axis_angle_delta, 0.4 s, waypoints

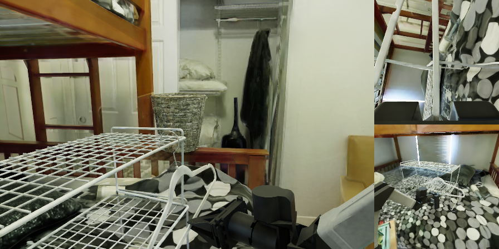R 495 250 186, 97 21 -13, -9 -21 -97, 8. Camera 58 520 512, 85 -50 -18, -50 -86 0

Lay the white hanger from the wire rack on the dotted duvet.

position: -0.2 -0.2 1.3; rotation: 0.44 -0.90 0.00 1.5; gripper: 0.0
